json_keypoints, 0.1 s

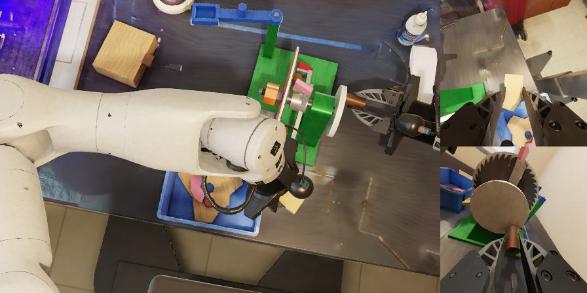R 466 -186 110, 27 90 -33, 86 -8 50, 21. L 261 -90 117, -13 -36 -92, -94 34 0, 33. Camera 107 1 1068, 23 4 -97, 18 -98 0
{"right": {"points": [432.9, -294.3, 149.0, 448.0, -184.1, 99.4, 483.0, -187.3, 119.6]}, "left": {"points": [277.0, -47.1, 227.5, 236.7, -81.1, 116.5, 286.1, -99.3, 116.6]}}

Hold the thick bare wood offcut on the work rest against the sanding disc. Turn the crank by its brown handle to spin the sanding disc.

{"right": {"points": [433.1, -294.3, 149.1, 456.9, -185.0, 104.5, 474.1, -186.5, 114.5]}, "left": {"points": [284.8, -16.4, 248.5, 263.0, -59.1, 138.0, 281.8, -65.8, 138.7]}}
